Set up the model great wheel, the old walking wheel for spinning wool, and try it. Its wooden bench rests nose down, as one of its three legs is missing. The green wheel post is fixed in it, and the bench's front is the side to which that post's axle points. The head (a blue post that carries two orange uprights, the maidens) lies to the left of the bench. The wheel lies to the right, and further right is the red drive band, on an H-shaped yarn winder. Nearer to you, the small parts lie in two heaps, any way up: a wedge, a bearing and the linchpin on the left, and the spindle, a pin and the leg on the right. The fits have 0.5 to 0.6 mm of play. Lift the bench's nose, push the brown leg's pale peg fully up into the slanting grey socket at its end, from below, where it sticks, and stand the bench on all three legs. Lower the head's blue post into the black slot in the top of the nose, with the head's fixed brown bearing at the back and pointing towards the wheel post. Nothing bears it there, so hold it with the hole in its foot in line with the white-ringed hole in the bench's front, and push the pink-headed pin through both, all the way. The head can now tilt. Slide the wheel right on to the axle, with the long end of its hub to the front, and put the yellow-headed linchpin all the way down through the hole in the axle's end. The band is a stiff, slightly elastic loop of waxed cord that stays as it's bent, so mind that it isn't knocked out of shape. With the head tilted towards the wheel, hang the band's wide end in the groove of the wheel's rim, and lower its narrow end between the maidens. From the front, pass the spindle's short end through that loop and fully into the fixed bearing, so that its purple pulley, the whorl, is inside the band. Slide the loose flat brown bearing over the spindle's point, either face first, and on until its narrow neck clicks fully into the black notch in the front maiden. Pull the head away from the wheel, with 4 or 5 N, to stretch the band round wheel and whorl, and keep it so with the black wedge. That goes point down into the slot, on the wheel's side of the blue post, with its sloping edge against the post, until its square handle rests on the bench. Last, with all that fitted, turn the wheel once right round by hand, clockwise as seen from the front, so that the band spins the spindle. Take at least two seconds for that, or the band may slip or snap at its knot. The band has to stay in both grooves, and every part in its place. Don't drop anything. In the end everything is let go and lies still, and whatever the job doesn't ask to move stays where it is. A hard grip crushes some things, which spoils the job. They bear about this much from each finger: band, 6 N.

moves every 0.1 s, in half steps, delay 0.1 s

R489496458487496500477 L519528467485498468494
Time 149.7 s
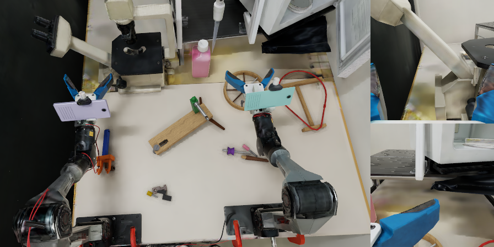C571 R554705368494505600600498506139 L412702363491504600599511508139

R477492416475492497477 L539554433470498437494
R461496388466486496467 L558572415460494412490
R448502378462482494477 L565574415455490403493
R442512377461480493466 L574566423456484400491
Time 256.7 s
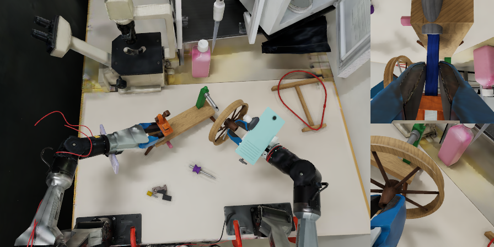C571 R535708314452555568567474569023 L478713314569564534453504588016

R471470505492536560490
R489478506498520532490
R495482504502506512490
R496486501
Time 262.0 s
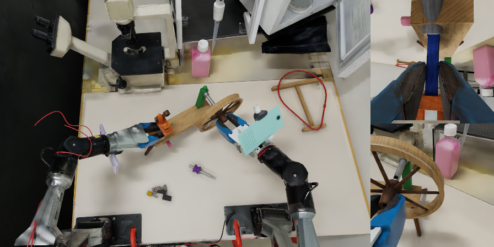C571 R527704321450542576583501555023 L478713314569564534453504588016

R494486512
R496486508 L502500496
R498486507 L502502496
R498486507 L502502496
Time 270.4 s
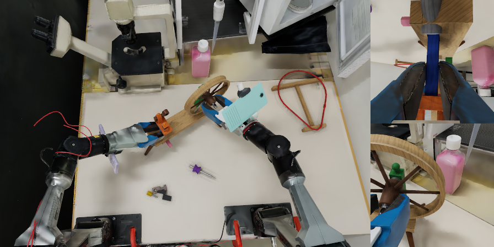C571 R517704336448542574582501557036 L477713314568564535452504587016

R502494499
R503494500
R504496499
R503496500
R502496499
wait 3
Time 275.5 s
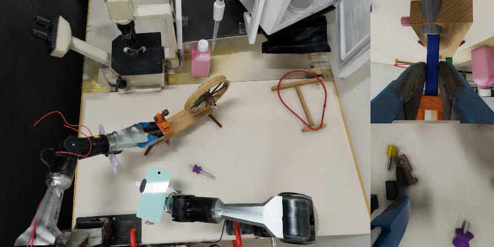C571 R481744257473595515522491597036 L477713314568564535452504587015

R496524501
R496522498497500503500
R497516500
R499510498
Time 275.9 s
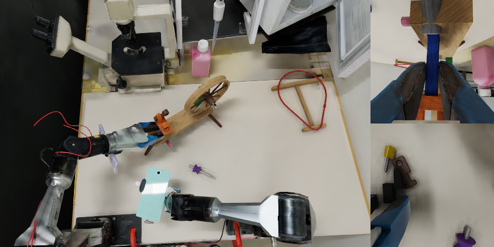C571 R480747257473595515522491597036 L477713314568564535452504587015

R500508497
R502508499
R502506499
R502506499
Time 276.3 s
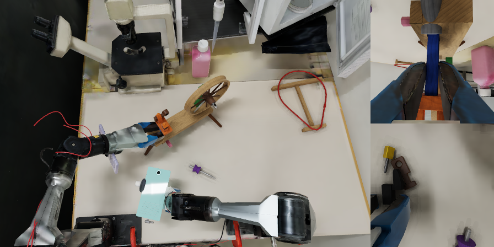C571 R479747258473595515522491597036 L477713314568564535452504587015

R500504497
hold
hold
R500502500500500500463
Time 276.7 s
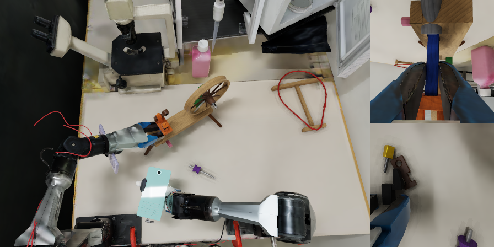C571 R480748257472595514522492597036 L477713314568564535452504587015

R501500502500500500463
R500500500500500500478
R500500500500500500485
R500500500500500500485
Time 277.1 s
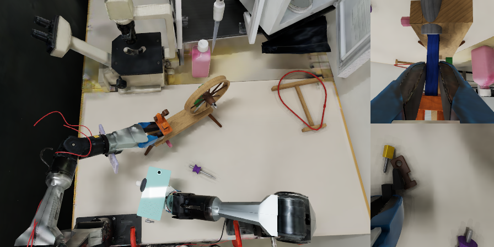C571 R480748257472595514522492597015 L477713314568564535452504587015

R500500500500500500485
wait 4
R507480499
R512460498497504500490
R548458500488518497490
R581460502479534496490
R602480506471546495490
R613504504465550495490
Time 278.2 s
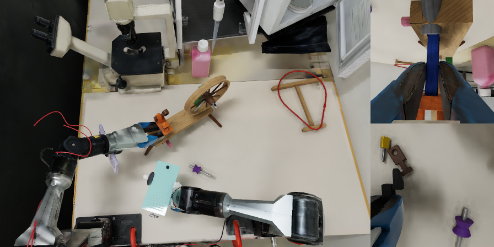C571 R485743258473596512530497595015 L477713314568564535452504587015

R584522499472538500490
R549528494481522502490
R518526493491510505490
R499524498497504505490
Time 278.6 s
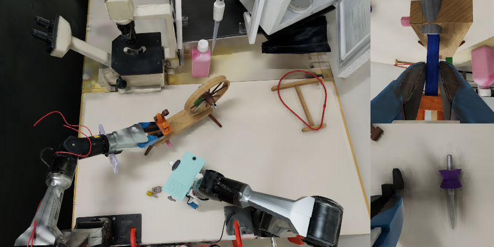C571 R501746258478597502552511585015 L477713314568564535452504587015

R493512501
R494504502
R496500501
hold
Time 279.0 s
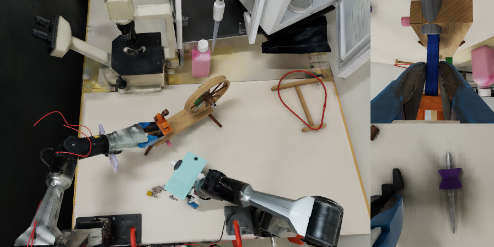C571 R501748258475597501553513584015 L477713314568564535452504587015

hold
R499502498500500500516
R499502498500500500516
R500500500500500500513
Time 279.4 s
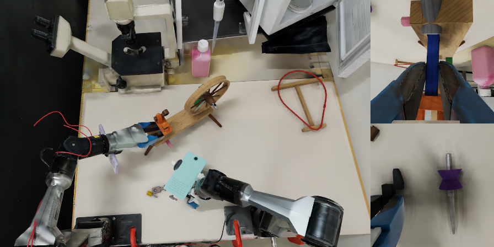C571 R501748258475597501553513584017 L477713314568564535452504587015

hold
hold
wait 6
R494480499504486502500
R488460497508472504500
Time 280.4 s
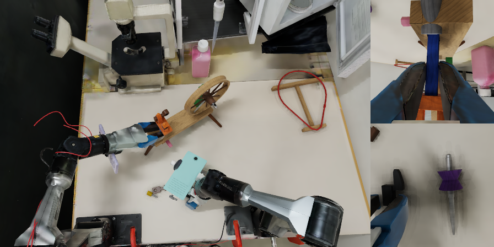C571 R500748258475597501553513584030 L477713314568564535452504587015

R463450496516438507500
R439446498526410513500
R430454499531390513500
R432462498534384511500
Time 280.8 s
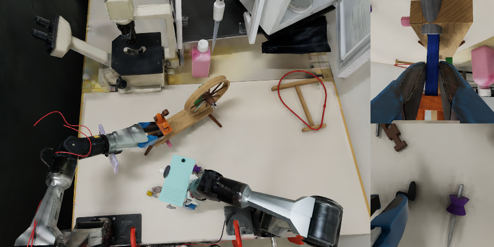C571 R495742258471596499522507597030 L477713314568564535452504587015

R442472498535384505500
R446476497537384504500
R450480502537384501500
R454484506538384500500
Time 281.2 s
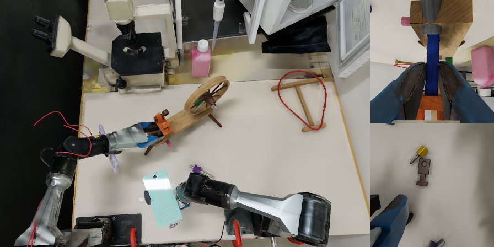C571 R484738257468595495459491591030 L477713314568564535452504587015

R456488509540384499500
R459490513542382497500
R460492514542382497500
R461492516542382497500
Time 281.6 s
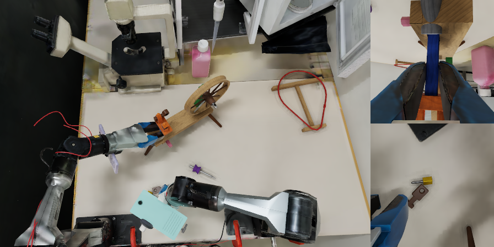C571 R477737257472596493413478544030 L477713314568564535452504587015

R460494517540384499500
R458492515541382500500
R457490517541382500500
R454488516542382502500
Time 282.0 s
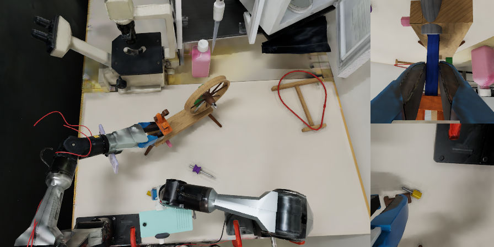C571 R472738259477597495405477478030 L477713314568564535452504587015

R448486516542384502500
R447484514544384503500
R440478512543384506500
R438474512544382511500
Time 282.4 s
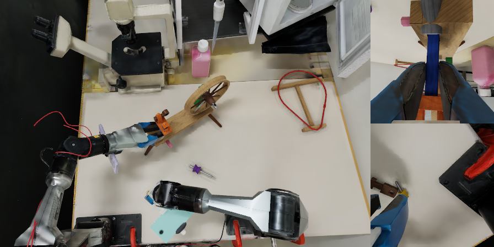C571 R467738260480598498433485428030 L477713314568564535452504587015

R451476509533420509500
R465480508519456508500
R476484509509486508500
R479484506505494506500
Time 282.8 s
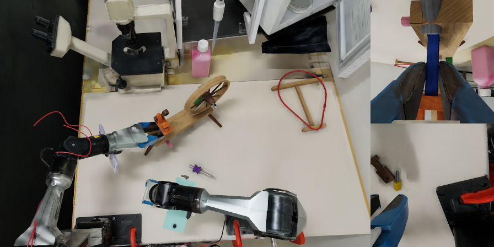C571 R462737260478598503476497403030 L477713314568564535452504587015

R479484506505496506500
R482484507505496506500
R487488506504498505500
R490492503
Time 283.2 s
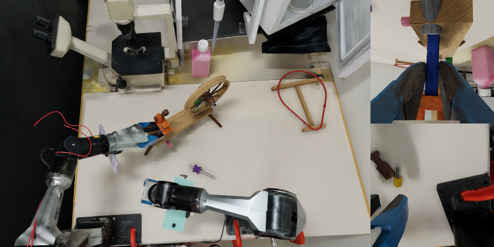C571 R461736261477597504478498403030 L477713314568564535452504587015

R493494501
R496496501
hold
hold
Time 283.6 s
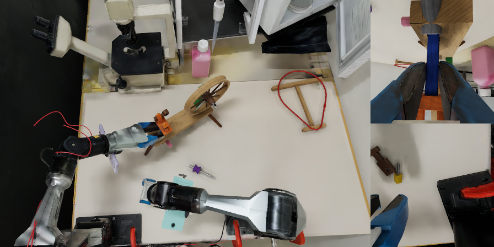C571 R460735261476597504478499402030 L477713314568564535452504587015

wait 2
R498524501500506500500
R497542503500510500500
R498550501500510500500
R503552500499510498500
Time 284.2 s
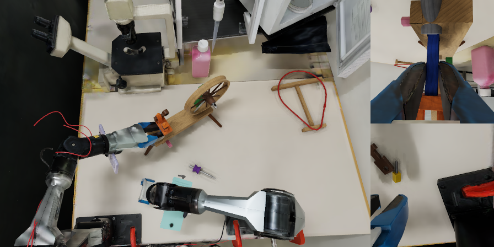C571 R458738261474596506476499403030 L477713314568564535452504587015

R503544500497508497500
R503536500499506498500
R504532499
R506526498499504498500
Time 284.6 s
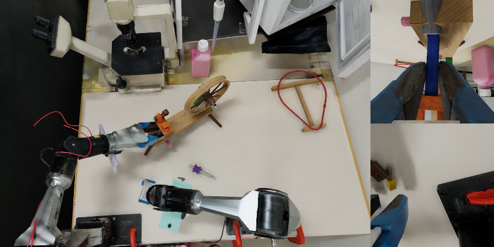C571 R457743262475597506473499404030 L477713314568564535452504587015

R506524498
R504524499
R504526499
R506528501
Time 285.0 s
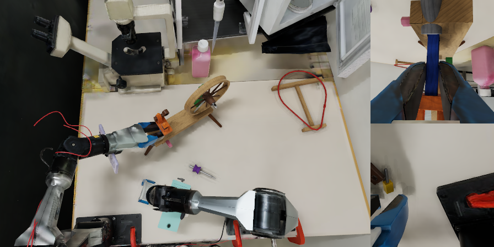C571 R457746262474596506472499404030 L477713314568564535452504587015

R507522499
R510516500
R510510500
R510510500
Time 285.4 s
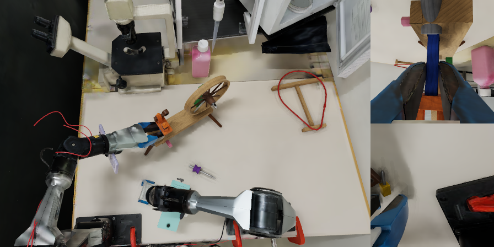C571 R456748262474596506472499404030 L477713314568564535452504587015

R510510500
R510510500
R510508500
R507504499
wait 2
